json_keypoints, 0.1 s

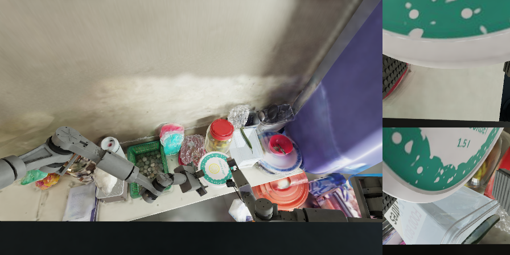R 402 -188 160, 82 8 -57, 49 39 78, 79. L 364 -52 108, 32 -43 -85, -90 -41 -14, 81. Base. Head 0 54. Camera 61 1 943, 58 0 -81, 0 -100 1
{"right": {"points": [303.2, -198.1, 228.1, 377.3, -207.4, 122.0, 426.0, -168.5, 198.4]}, "left": {"points": [325.3, -1.3, 209.1, 318.4, -72.9, 100.6, 409.2, -31.9, 114.5]}, "base": [0.0, 0.0, 0.000], "head": [0.001, 0.947]}

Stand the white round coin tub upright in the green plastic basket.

{"right": {"points": [301.6, -193.2, 233.0, 375.8, -201.5, 126.4, 424.5, -161.3, 204.4]}, "left": {"points": [320.1, 3.6, 214.2, 314.4, -68.2, 106.0, 404.0, -25.4, 119.2]}, "head": [0.000, 0.946]}
